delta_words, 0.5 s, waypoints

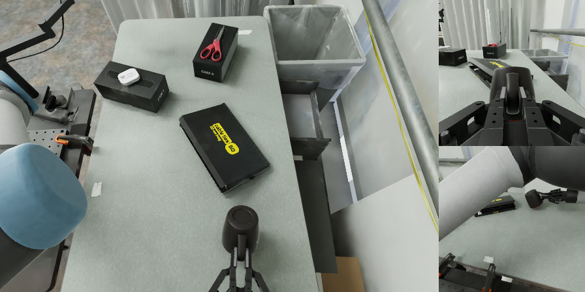R 42 564 19, 8 14 99, 100 0 -8, 16. Camera 659, 0 89 45, 100 1 0

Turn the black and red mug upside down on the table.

R right 2 down 17 near 3 tipaway 0 close 15
